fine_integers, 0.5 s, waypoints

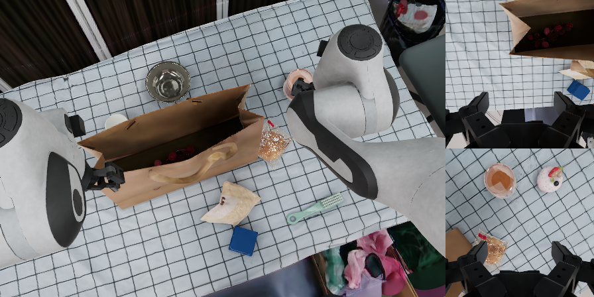R 548 -311 204, 8 -7 -99, -52 -86 2, 85. L 442 208 363, -5 0 -100, -1 -100 0, 85. Camera 252 10 1096, 27 -7 -96, -27 -96 0
54785,-31065,20395,29787,-8297,1471,8492,44249,20841,36254,31362,-135,-749,8488

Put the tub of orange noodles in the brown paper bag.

62207,-32821,17113,30934,-3826,1922,8494,38674,28995,36260,31395,-378,-168,8468
